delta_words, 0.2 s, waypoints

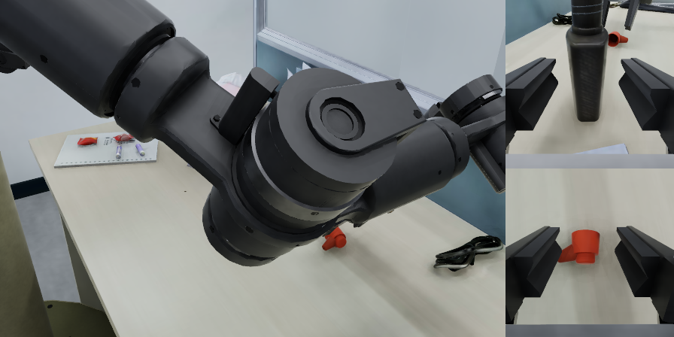R 139 463 637, -22 82 53, 92 0 38, 45. L 25 451 826, 69 26 -67, -70 1 -71, 50. Camera 511, 0 50 87, 100 0 0

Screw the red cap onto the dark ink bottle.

R left 7 down 19 away 16 tipaway 0 close 2 L right 21 down 4 near 19 tipaway 0 close 1
